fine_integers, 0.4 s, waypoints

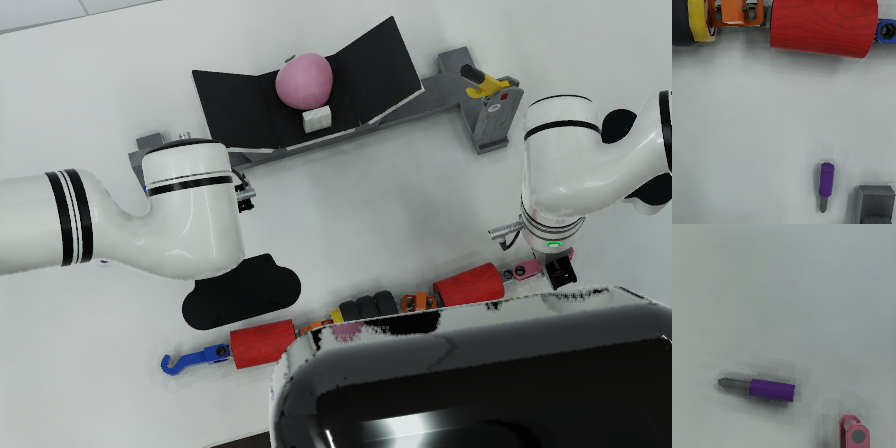R 259 -230 32, 2 -20 -98, -100 -10 0, 13. L 378 117 109, 38 2 -93, -6 100 0, 26. Camera 16 71 922, 36 -9 -93, -24 -97 0
25927,-23021,3229,22203,-20084,2264,1263,37834,11715,10882,-851,27533,133,2591

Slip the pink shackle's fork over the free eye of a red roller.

25996,-22700,2914,22269,-20307,2031,0,37811,11740,10863,-854,27539,124,2603
